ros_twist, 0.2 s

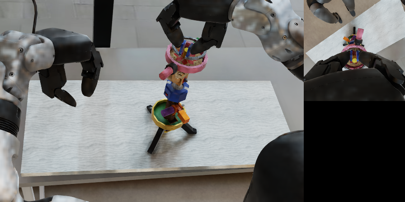R 333 40 333, -9 6 -99, 51 86 1, 15, tips -19 88 122, -17 111 114, -53 60 56. L 274 218 266, -26 -17 -95, 73 -68 -8, 22, tips 2 67 127, 1 96 130, 42 40 58. Camera -135 202 780, 61 -16 -78, -8 -99 14

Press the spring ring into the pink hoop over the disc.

right_twist: {linear: {x: 0.000, y: 0.000, z: 0.000}, angular: {x: 0.00, y: 0.00, z: 0.00}}
right_gripper: {position: 0.000}
right_thumb: {thumb_x: 0.000, thumb_y: 0.000, thumb_z: 0.000}
right_index: {index_x: 0.000, index_y: 0.000, index_z: 0.000}
right_middle: {middle_x: 0.000, middle_y: 0.000, middle_z: 0.000}
left_twist: {linear: {x: 0.000, y: 0.000, z: 0.000}, angular: {x: -0.01, y: -0.01, z: 0.00}}
left_gripper: {position: 0.027}
left_thumb: {thumb_x: 0.000, thumb_y: 0.000, thumb_z: 0.000}
left_index: {index_x: 0.000, index_y: 0.000, index_z: 0.000}
left_middle: {middle_x: 0.000, middle_y: 0.000, middle_z: 0.000}
